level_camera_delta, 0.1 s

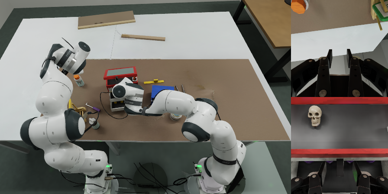R -174 1002 660, -8 82 57, 99 0 14, 52. L -567 851 688, -68 73 4, -13 -7 -99, 33. Camera 1130, -1 86 51, 100 1 0

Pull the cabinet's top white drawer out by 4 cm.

R502499499500500500501 L500500500500500500501
